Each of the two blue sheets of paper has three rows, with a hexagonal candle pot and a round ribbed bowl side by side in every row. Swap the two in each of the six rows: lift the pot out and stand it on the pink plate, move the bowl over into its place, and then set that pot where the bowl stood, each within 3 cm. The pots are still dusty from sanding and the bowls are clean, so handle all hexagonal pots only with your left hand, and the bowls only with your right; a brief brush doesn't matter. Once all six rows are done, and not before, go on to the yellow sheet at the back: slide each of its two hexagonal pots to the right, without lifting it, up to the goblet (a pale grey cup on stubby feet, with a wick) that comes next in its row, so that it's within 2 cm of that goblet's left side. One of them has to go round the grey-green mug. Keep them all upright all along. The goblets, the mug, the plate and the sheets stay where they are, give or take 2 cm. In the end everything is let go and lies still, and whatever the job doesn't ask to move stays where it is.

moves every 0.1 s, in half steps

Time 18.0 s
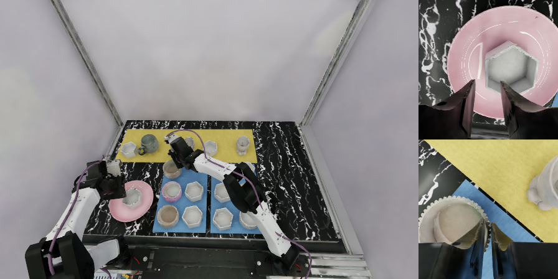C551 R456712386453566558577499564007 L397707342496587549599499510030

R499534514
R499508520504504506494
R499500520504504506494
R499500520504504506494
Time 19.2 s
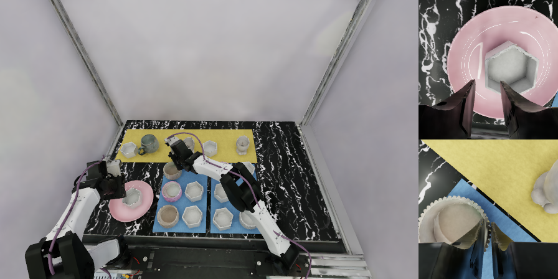C551 R455715388453565559578499563007 L397707342496587549599499510030

R504498504
hold
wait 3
R500502498 L498502504
R500504498 L496502510
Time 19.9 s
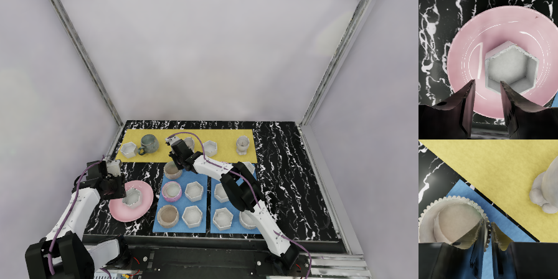C551 R456715388453565559578500562007 L397707342496587548599499510030

R500504498500500500514 L495522514
R500504498500500500506 L493538518
R500498498500500498517 L493554516
R502494498500500498508 L495564512
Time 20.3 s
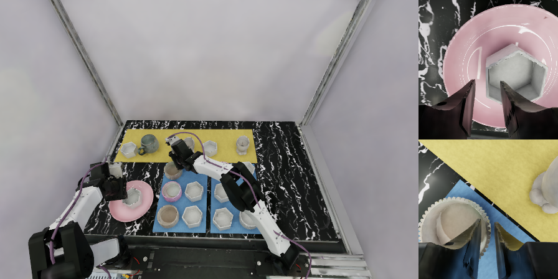C551 R455715388453565559578500562016 L397713342496589546599499510030

R506454494500500498508 L497542514506502502500
R510416490 L497518518508502502500
R511382485 L495498522510502504500
R511344485 L497494518508502502500
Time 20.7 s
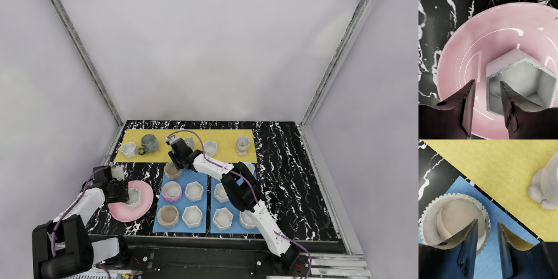C551 R456713387455568558578499562024 L397719343496588547600499510030

R517348485506500504500 L498498510
R523366483506502504500 L498502506
R562398463502506502500 L500502504502502500470
R600426448498510498500 L500502504502500500470
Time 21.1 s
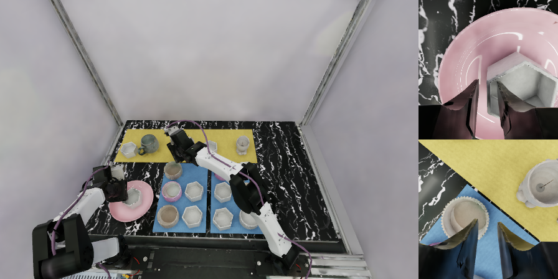C551 R460697385454566559579500562024 L396719344496588548600499509012

R647452425494514494500 L500500502502500500480
R669452420496518494500
R677458418498520496500 L500488502
R673466420498520498500 L500476502
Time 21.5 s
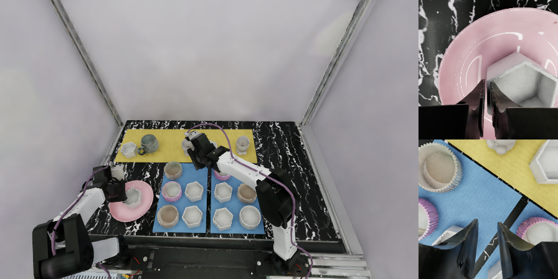C551 R486694373463572559584499554024 L396719344496588548600499509004

R671484418498520498500 L500434502
R672500416494518496500 L500390502
R670516414492518496500 L500364506
R668524412490514496500 L498362508508500502497
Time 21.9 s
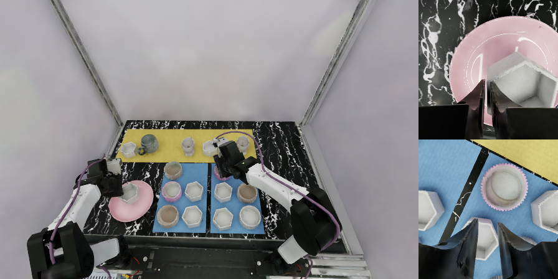C551 R515694362473574562591499541024 L396706346496586550600499509004

R637526420488508495500 L520408503502504500497
R609528429488502495500 L542448500496510498497
R556528447488494495500 L589464526496520498497
R524536459488490495500 L629460558502530500497
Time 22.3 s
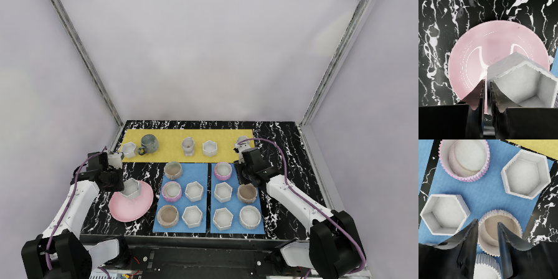C551 R532697355479576562594499533024 L403699348501587549600499500004

R505530468490488496500 L656460587506534500497
R499522472492488496500 L663462601508532500497
R499516476492490496500 L663468609510528500497
R499512480494490498500 L663468617512528497497
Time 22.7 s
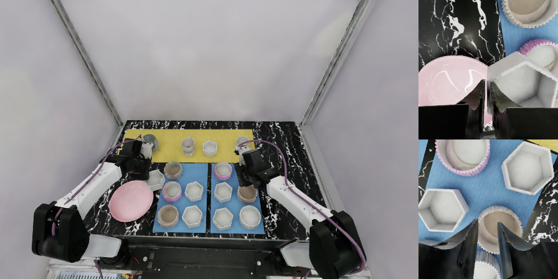C551 R533698354479577560594499534024 L430698360512588545597499475004

R497512480494490498500 L667472619512528497497
R497512480494490498500 L669474619512530497497
R499512482494492498500 L669480613510532498497
R501508484496494498500 L669486607508534498497
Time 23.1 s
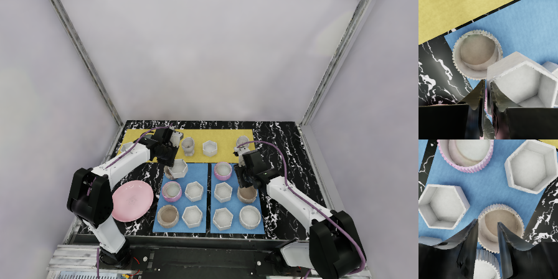C551 R532700352477578558593500537024 L456699377521588543590499457004

R501504488 L638490586506530498497
R500500494 L611492563502526500497
R500496500 L563512529500518500497
L534528508500510500497
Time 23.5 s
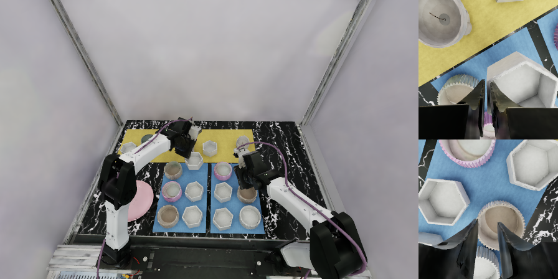C551 R533700351477579557592500538024 L472703388526587541585499447004

L516552497
L514572497502504500497
L516570503
L518558509504504498497
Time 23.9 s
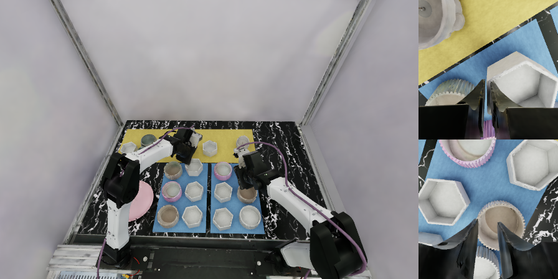C551 R533700351477579557592500538024 L471715386525589538584499446004

L521530513506502496497
L521508513508502496497
L521494511508502496497
L518492507506502496497
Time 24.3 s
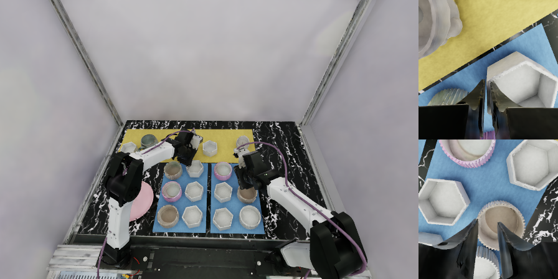C551 R533700351477579557592500538024 L472718387526588539584499446004

L516494503
L514494501
L514494499
L514494497
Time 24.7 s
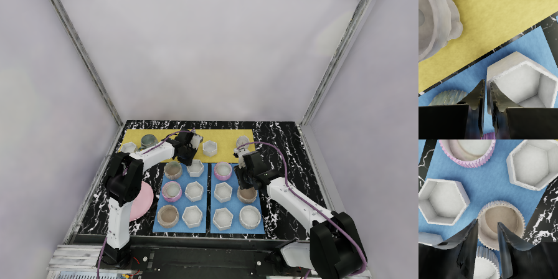C551 R533700351477579557592500538024 L472718388526588539584499446004

L512494499
L510496500
L506496502
L502496502
